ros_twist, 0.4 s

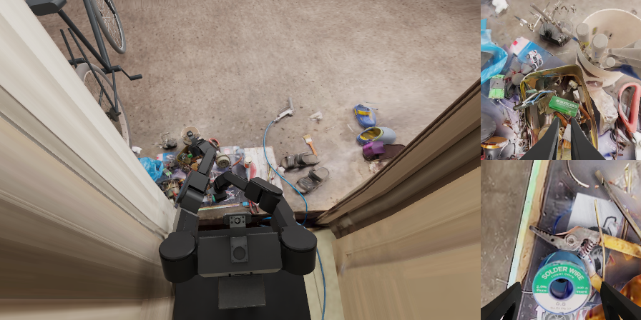R 405 115 47, -9 25 -96, 95 33 0, 68. L 655 238 197, 48 47 -74, 64 -76 -6, 11. Camera -134 7 1438, 49 -3 -87, -5 -100 0

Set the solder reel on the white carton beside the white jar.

right_twist: {linear: {x: -0.002, y: 0.005, z: -0.022}, angular: {x: 0.00, y: 0.00, z: 0.00}}
right_gripper: {position: 0.068}
left_twist: {linear: {x: 0.000, y: 0.000, z: 0.000}, angular: {x: 0.00, y: 0.00, z: 0.00}}
left_gripper: {position: 0.011}
